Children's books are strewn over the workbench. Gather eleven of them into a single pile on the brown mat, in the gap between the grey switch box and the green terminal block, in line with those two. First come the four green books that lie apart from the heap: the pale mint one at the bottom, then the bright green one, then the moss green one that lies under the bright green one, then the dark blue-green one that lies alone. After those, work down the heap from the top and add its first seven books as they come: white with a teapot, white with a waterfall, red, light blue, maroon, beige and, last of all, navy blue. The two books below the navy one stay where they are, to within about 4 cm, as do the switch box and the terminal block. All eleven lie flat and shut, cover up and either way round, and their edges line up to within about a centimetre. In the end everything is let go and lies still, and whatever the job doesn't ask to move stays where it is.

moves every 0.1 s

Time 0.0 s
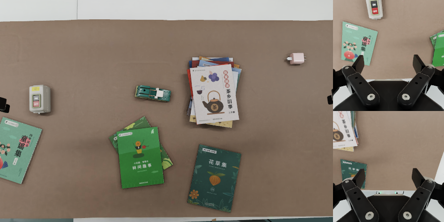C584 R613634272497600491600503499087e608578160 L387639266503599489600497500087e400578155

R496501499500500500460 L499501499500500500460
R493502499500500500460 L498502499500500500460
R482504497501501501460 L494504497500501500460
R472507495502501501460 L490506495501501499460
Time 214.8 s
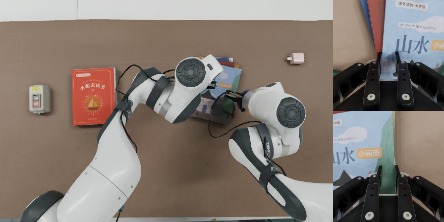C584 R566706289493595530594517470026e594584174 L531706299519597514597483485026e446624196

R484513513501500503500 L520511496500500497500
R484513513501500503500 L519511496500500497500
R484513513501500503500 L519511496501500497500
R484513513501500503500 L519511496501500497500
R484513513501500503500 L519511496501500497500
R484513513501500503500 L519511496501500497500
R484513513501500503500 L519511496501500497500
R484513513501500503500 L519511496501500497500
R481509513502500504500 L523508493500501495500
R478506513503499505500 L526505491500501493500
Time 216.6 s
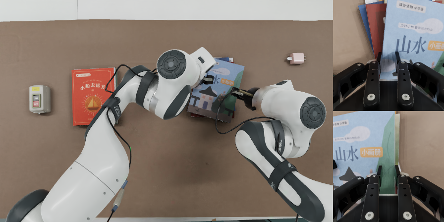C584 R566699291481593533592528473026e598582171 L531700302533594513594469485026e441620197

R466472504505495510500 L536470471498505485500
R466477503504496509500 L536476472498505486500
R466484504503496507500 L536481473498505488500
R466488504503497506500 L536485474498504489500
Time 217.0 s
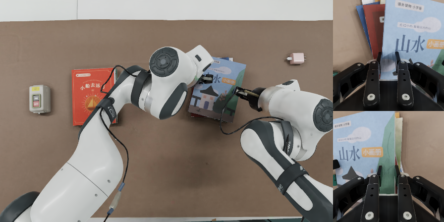C584 R566695290477591534591532474026e599581169 L531696302537592511592465484026e439618197

R466490505503497505500 L536486474499504490500
R466490505503497505500 L536487475499504490500
R466490505503497505500 L536486475499504490500
R466490505503497505500 L536486475499504490500
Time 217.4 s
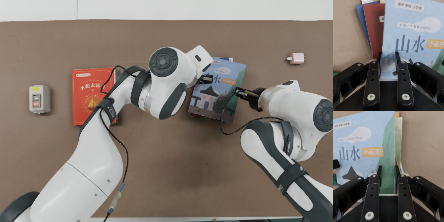C584 R566695290477591534591532474026e599581168 L531696301537592511592465484026e439617197

R466489506503497505500 L536485475499504490500
R466489506503497505500 L536485475499504490500
R463489506503497505500 L533485475499503490500
R460489506503497505500 L530485475499503490500
R451489506503496505500 L521485475499502490500
R443489506503495505500 L513485475499502491500
R431489506504495505500 L501485475499501491500
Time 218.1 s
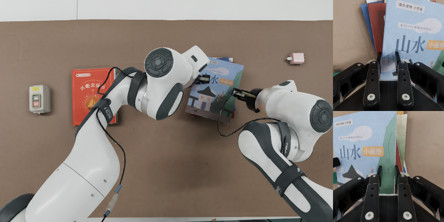C584 R563695289476591533592532476026e598581168 L527696301537592511592464485026e437615196

R423489508504495505500 L492485474499500491500
R417490509504495505500 L485485473499500491500
R430491512504497504500 L497485471500501492500
R430494514504497504500 L495485470500501492500
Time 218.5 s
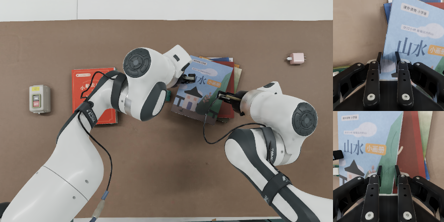C584 R550692287474591533592534480026e596581168 L516696301538592512592464487026e431608194

R437497516504497503500 L502485471500501493500
R431499517505497504500 L495486472500500493500
R424499518505496504500 L489487473500500493500
R421499518505496504500 L486487473500500493500
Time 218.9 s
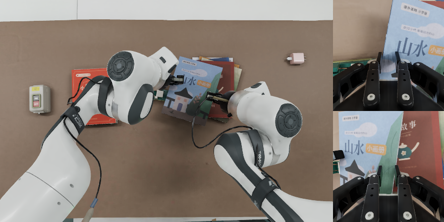C584 R542692287473591533593533482026e594581169 L507696300538592513593464489026e427604192

R418500517505496504500 L482486474500499493500
R431500517505497504500 L496486474501500493500
R430500517505497504500 L496485475501500493500
R429500517505497504500 L495485475501500493500
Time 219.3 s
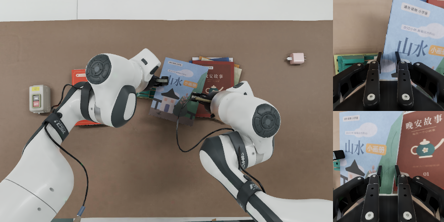C584 R528692287473590533593533486026e590583171 L493696299537592514593463492026e421598188

R423500516505496505500 L489486476501500493500
R417500516505496505500 L483486476501499493500
R429501516504497505500 L496486477501500494500
R429501515504497505500 L496485477501500494500
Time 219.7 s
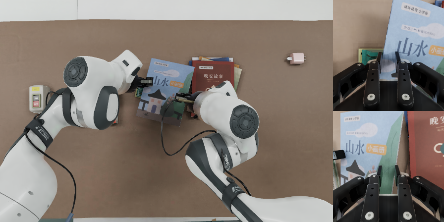C584 R516692287472590533594533489026e586586174 L481696298537592514593463495026e417594185

R428501515504496505500 L495485477501500494500
R423500514504496505500 L490486477501499494500
R418500513504496505500 L485486477501499494500
R429501513504497505500 L497486478501500494500
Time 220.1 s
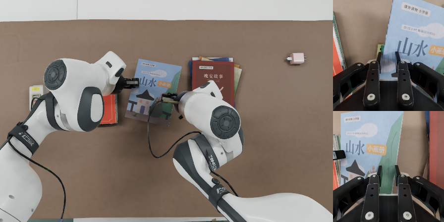C584 R504691287471589534594534493026e582588176 L469696297537592515593463498026e413591182

R429501513504497505500 L497486479502500494500
R427501513503497505500 L496487479502499494500
R422501512503496505500 L491487479501499494500
R416501511503496505500 L485487479501499495500
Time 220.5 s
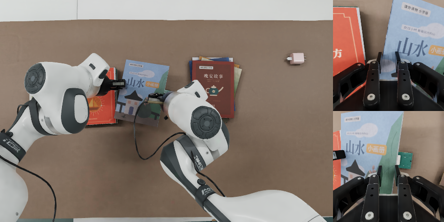C584 R493691287470589534594533496026e577591178 L457696296537591516593462501026e410589179

R428501511503497506500 L497487480501500495500
R427502511503497506500 L497487480501500495500
R427502510503496506500 L497487480501500494500
R422501510504496505500 L491487480501499494500
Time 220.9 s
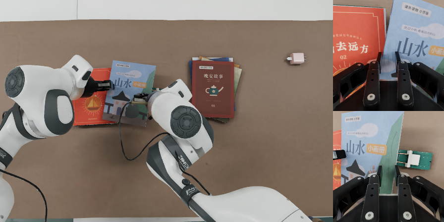C584 R483691287469589533594534498026e573595180 L447696295536592518593463503026e407587177

R416501509504496506500 L486487480501499494500
R428502508503497506500 L498487481500500495500
R431503508503497506500 L500487481500501495500
R430504508503496506500 L500487481500501495500
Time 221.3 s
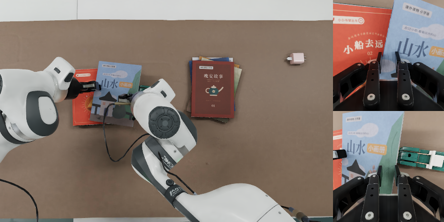C584 R471691287468589534594534502026e567600182 L435696294535591519593463506026e405586175

R425503507503496506500 L495487481500500494500
R427503506503496506500 L497487481500501494500
R428505505503496506500 L497488481500501494500
R432506505502497506500 L502489482500501494500
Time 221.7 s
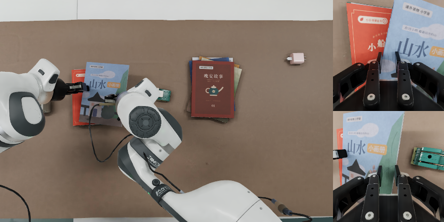C584 R459691287467588533594533505026e561607184 L423697293535592520592463509026e402585174

R437507505502497506500 L507489483500501494500
R446506505502498507500 L515488484500502494500
R450507505502498507500 L519488484500502494500
R453507504502498507500 L523489484500502494500
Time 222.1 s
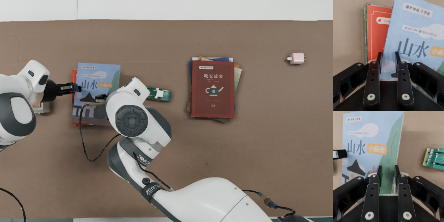C584 R452692287466588533594533507026e557612186 L416697293534592521592463510026e401585173

R455507503502498507500 L525489484500503493500
R455507502502498507500 L525489484500503493500
R457507502502499507500 L527489484500503493500
R458508502502499507500 L528491484500503494500
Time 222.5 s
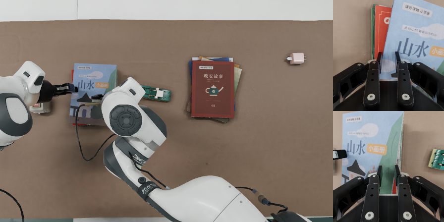C584 R449693287466588533594533508026e556615187 L412698292534592521592463511026e400585173

R459509502502499507500 L530492485500503494500
R462509502502499507500 L532492485500503494500
R464509502502499507500 L534492486500503493500
R466507501502499508500 L536492486500503493500
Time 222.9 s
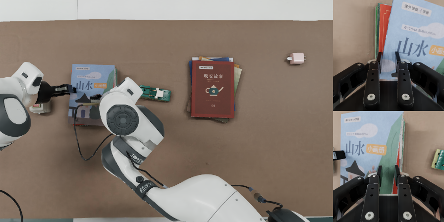C584 R448694287467589532594532508026e555617187 L411699292534592521592463512026e400585173

R466505501502499508500 L537491487500504493500
R466504501502499508500 L537490487500504494500
R466503501502499508500 L537490488500504494500
R466503501502499508500 L537490488500504494500
R466503501502499508500 L537490488500504494500
R466503501502499508500 L537490488500503494500
R466503501502499508500 L537490488500503494500
R466503501502499508500 L537490488500503494500
R466503501502499508500 L537490488500503494500
R466505502502499508500 L537490487500503494500
R467507503502499508500 L538491486500503494500
R467512506502499508500 L538492485500503494500
R467516509502499508500 L538493483500503494500
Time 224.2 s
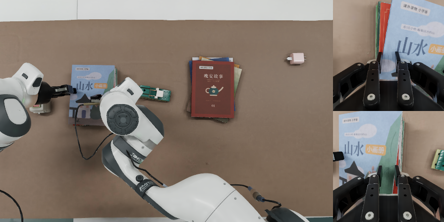C584 R448696288467589532594532508026e554618188 L411699291534592521592463512026e400585173

R467518510502499508500 L539495483501503494500
R467517510502499509500 L539496484501503494500
R466513507502499509500 L539495485501503494500
R466510505502499509500 L538496487501503494500
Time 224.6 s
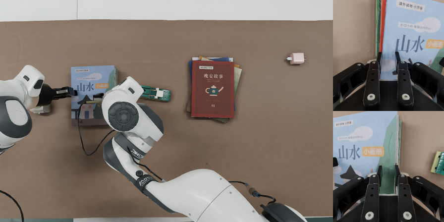C584 R448701290469589532595531507026e553621189 L411701290535592520592463512026e400585173

R465508503502498510500 L538497489502503494500
R465506502502498510500 L538496490502503495500
R464506502503498510500 L537498491502503495500
R464506502503498510500 L537499492502503495500
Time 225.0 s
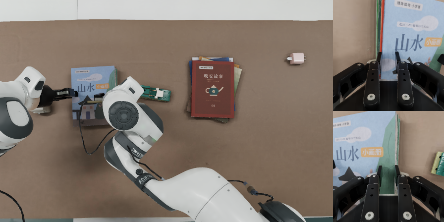C584 R449703290469590532595530507026e553623190 L411702289535592520592462512026e400585173

R464505502503498510500 L537499492502503495500
R464504502503498510500 L537499492502503495500
R465502501503498510500 L537498493502503495500
R465502501503498510500 L537498493502503495500
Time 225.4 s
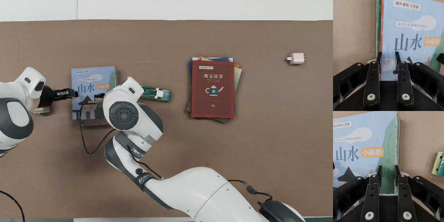C584 R448704290469590532595530507026e552623190 L411702289535591520592462511026e400585173

R465502501503498510500 L537498493501503495500
R465502501503498510500 L537498493501503495500
R465502501503498510500 L537498493501503495500
R465502501503498510500 L537498493501503495500
R465502501503498510500 L537498493501503495500
R465502501503498510500 L537498493501503495500
R475504505502500506500 L525499494501501500500
R486507508502501502500 L513500494501500505500
R497509512502503497500 L501501495501499510500
R508511514501505493500 L489501495500497514500
R508507513500504494500 L489496495501497511500
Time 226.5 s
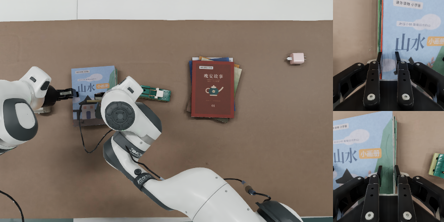C584 R450704291474591533596526505026e552624189 L411703289527594519595470512026e401585173

R506503512500503496500 L491490495502497506500
R508497510500501500500 L501483496503499501500
R514493509 L510477496503500497500
R527492507500500503500 L524476496503501494500
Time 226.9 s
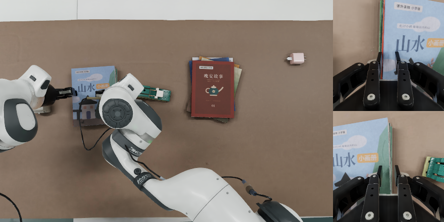C584 R452701293476591534597524504026e552624189 L411701290525595520595472512026e401584172

R539490505499500504500 L537476496503501491500
R549493502499499504500 L547481498503502490500
R555497498498498504500 L551486499503503491500
R548500493497497504500 L544490499503504493500
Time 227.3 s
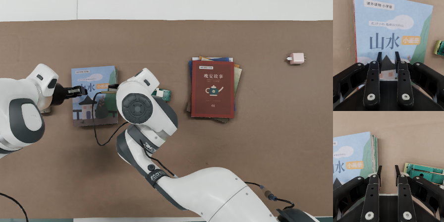C584 R465697297476590536597525501026e558614189 L424697290533592521593464511026e403583170

R545503490497497504500 L543493500503503495500
R543504490497498504500 L543495502502503496500
R543505491497498505500 L545496504502502497500
R545505493497498505500 L548498507502501498500
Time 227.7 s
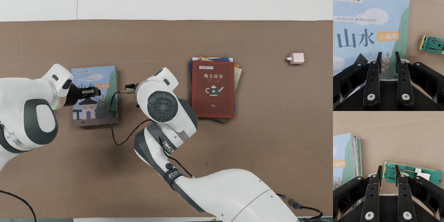C584 R479697297476591534597526501026e565605187 L437695289537591520592461507026e405584171

R547504494497498504500 L550500509
R548502495498498504500 L549501510
R547501495498499504500 L548503511
R546501495499499504500 L547503511
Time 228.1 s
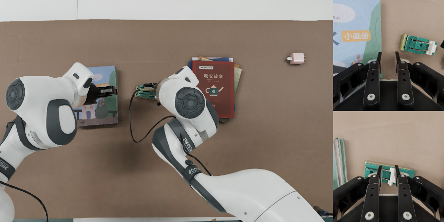C584 R494697297476591533597526499026e573599186 L453695290539590520591459507026e408585173

R545501495499499504500 L546503512502500501500
R545501496499498504500 L547503512
R546501496499498504500 L547502513
R546501497499499504500 L547502513
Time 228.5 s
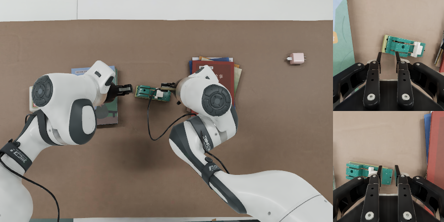C584 R509697297476592531596526498026e579594184 L467695291538590519591460506026e412587176

R546500498500499504500 L547502513
R545500498500499504500 L548503512503500500500
R544499498500499504500 L548503512
R545499499500499503500 L549503513
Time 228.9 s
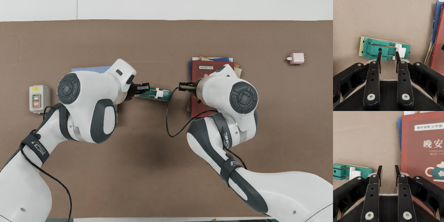C584 R523697297475592530596527497026e585591182 L481695293539590519591460505026e417590180

R545499499500499503500 L549502513
R545499499500500503500 L549502514502500500500
R545499499500500503500 L549502514
R545499499 L549502514502500502500
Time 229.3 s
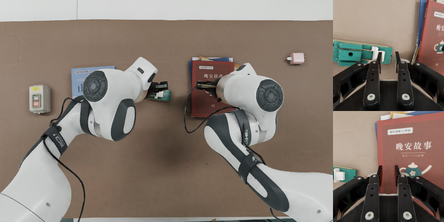C584 R536697298476592530596527495026e590588180 L494695294539590519591460504026e421594183

R543499499 L548503513502500502500
R543501499500500501500 L548504512501500504500
R543502499499500500500 L547506511500500506500
R537503499 L541506511500499506500
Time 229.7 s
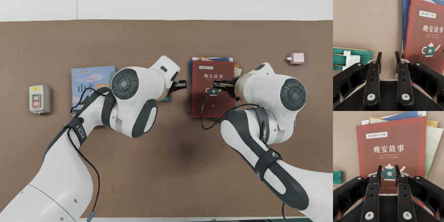C584 R552697298477593529596526493026e594586178 L511696296536592519593463503026e429600187

R535506499499500499500 L539508512500499507500
R532507500499500499500 L535509512501499508500
R529508500499500498500 L530510512501499508500
R521506500 L522507511501499506500
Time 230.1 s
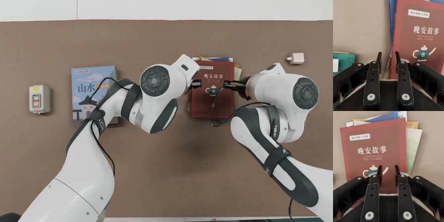C584 R561699298480594529597524491026e596586178 L521698297529594518595470504026e436607190

R517507500499499498500 L517508510501499505500
R515508500500498497500 L513508509501499506500
R515510501500499497500 L511508508501499506500
R514510502 L511507507501499506500
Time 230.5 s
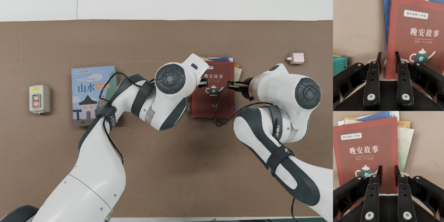C584 R564700298482594528597521491026e597586178 L524701298524595518597474505026e440612192

R510508503 L509505506501499504500
R507509504500500498500 L507506505501499505500
R506511505500500497500 L504507505501499506500
R505513505500500497500 L503508505501498506500
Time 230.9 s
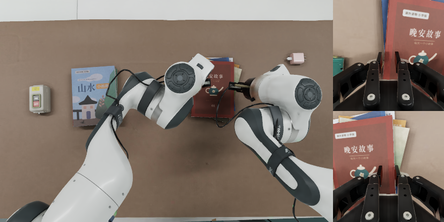C584 R566701297484595527598519491026e597586179 L526702298520596517598479505026e443616193

R503513505 L503507504501498505500
R501514506500501498500 L503507504501499505500
R500512507 L502505504501499503500
R500511508 L501502504
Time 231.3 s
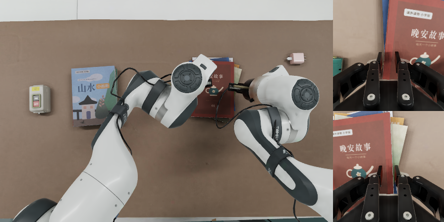C584 R567703297486595527598517491026e597586179 L527704299517597517598482507026e445618193

R500509508 L501501504
R501508509 L500500503
R501508509 L500499502
R500508509
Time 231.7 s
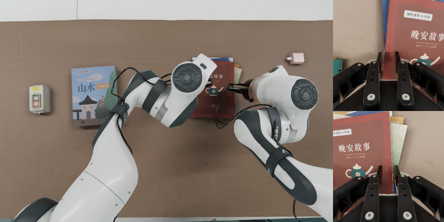C584 R567704297486595526598517491026e596586179 L527704299517597518598482507026e445619193

R500507509
R499505509
R499503508
R499500505
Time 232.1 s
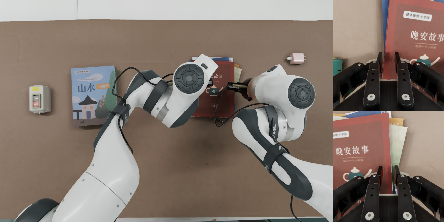C584 R567705298487595527598517490026e596587181 L527704299516597518598483507026e445619193

R499499502
R500498500
R500498499
R500499498
R500499498
R500499498
R500499498
R500499498
R500499498
R500499498
R501499498
R501499498
R501499498
R501499498
R501499498
R501500497 L500502499
R501502497 L500503499
R501503496 L500505498
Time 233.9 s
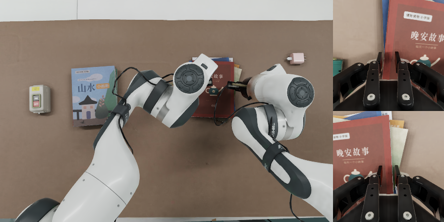C584 R567706299487595527598517490026e596588181 L527704300516597519598483507026e446619193

R501504496 L501507498
R501505498 L501508498
R500505498 L501508498
R500505499 L501508499
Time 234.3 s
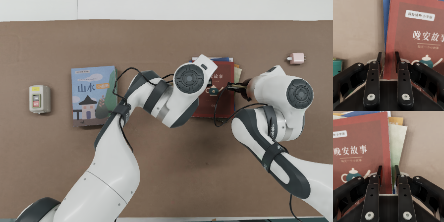C584 R567707298487595527598516490026e596588181 L527706299515597518598483507026e446620193

R500506500 L501507499
R499506501 L502507499
R499507501 L502507499
R499508502 L502508500
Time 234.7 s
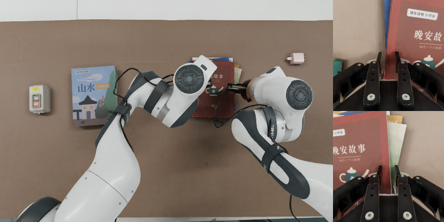C584 R568708298487595527598516490026e596588181 L526707299515597518598484507026e446620193

R498509502 L502508500
R496510502 L504509500
R494510502 L506509500
R492511502 L509510500
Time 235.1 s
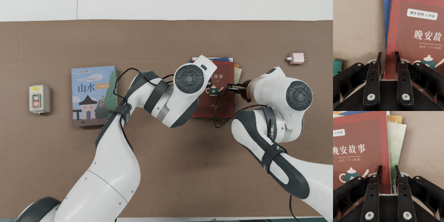C584 R568708298487595528598516490026e596588181 L526707299515597518598484507026e446620193

R490512502500499501500 L511510500
R488512502 L513511500
R487513503 L514511500
R487513503500499502500 L514511500501500498500
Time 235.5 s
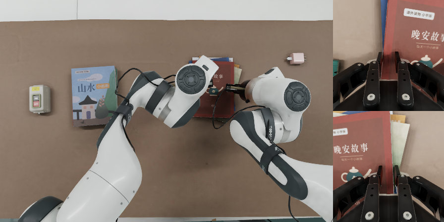C584 R566708297487595528598517491026e595588181 L528707299515597518598483507026e446621193

R486513503 L514511499
R486513503 L514511499
R485513503 L516511499
R484513503 L518511499501500497500
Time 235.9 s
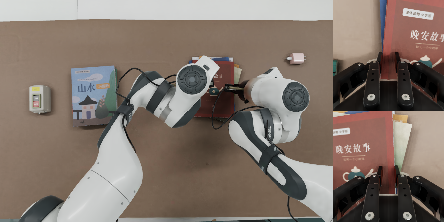C584 R565708298486595529598517491026e595588181 L528707299515597518598483507026e447621194

R482513503499500503500 L520511499501501497500
R482513503499500503500 L520511499501501497500
R482513503499500503500 L520511499501501497500
R482513503499500503500 L520511499501500497500
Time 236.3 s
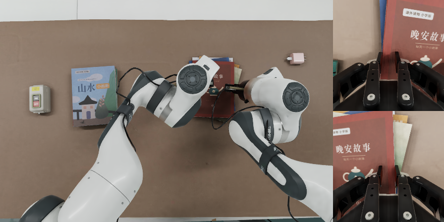C584 R565708298486595529598517491026e595588181 L528707299515597518598484507026e447621194

R482513503499500503500 L520511499501500497500
R482513503499500503500 L520511499501500497500
R482513503499500503500 L520511499501500496500
R482513503499500503500 L520511499501500496500
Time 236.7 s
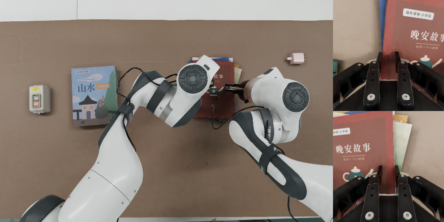C584 R565708298486595529598517491026e595588181 L528707299515597518598484507026e447622194

R482513503499500503500 L520511498501500496500
R478510502499499504500 L523507497502501494500
R475507502499499505500 L526504495502501492500
R472500501500498508500 L530497494502502489500
R468493500500497510500 L532490492502502486500
R465484499500495512500 L535481489502503483500
R461475498500493513500 L537472485502504480500
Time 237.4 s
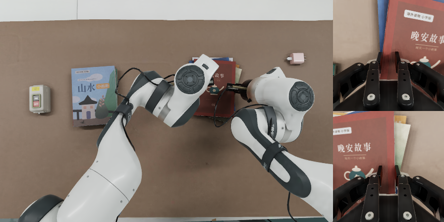C584 R566707298482594528597521490026e596587181 L529707301519596520598480507026e446621194

R460467497501493514500 L535465483501505479500
R458462495500493514500 L533459481501505479500
R457462494500493513500 L532459480501505481500
R457464493500493513500 L532461479501505482500
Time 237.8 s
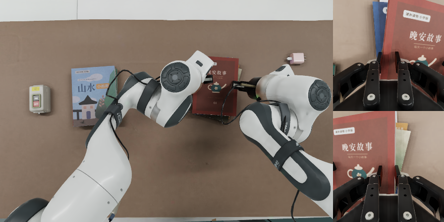C584 R567700299475592529596529493026e599585179 L529700302529594521595470505026e442616194

R458471493499493511500 L532468479500505484500
R458477493499494510500 L533474479500504485500
R458484494499494508500 L533480480500504487500
R458488495499494508500 L533483482501503489500
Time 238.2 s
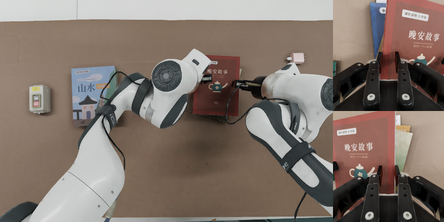C584 R566695298472591530595532494026e600584176 L529696301533592520594465504026e439613193

R459491495499494507500 L534485482501503490500
R459491495499495507500 L534485482501503490500
R459491495499495507500 L534485483501503490500
R459491495499495507500 L534485483501503490500
R459491495499495507500 L534485483501503490500
R459491495499495507500 L534485483501503490500
R456491495499495507500 L531485483501503490500
R453491495499495507500 L528485482501503490500
